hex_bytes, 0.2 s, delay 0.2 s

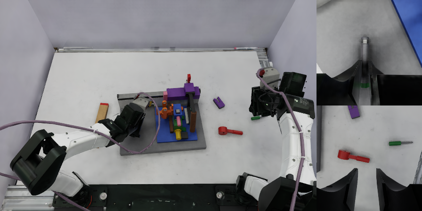R 357 749 444, -13 76 64, 98 1 19, 30. L -93 899 438, 25 74 62, 92 2 -40, 12. Camera 954, 0 86 52, 100 0 0

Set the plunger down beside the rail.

800800800800800800AAB8027FD7FB800800800FFF
